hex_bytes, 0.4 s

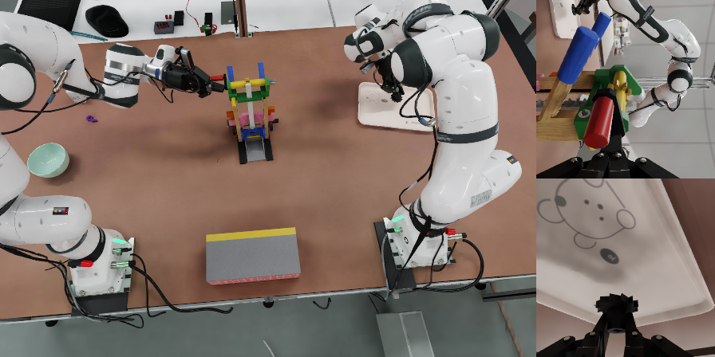R 510 981 823, 54 71 -45, 64 0 77, 21. L -160 759 666, 95 1 -30, 1 -100 -1, 0. Camera 1050, -1 91 42, 100 1 0

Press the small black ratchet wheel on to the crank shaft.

800800800800800800FF6800800800800800800FFF
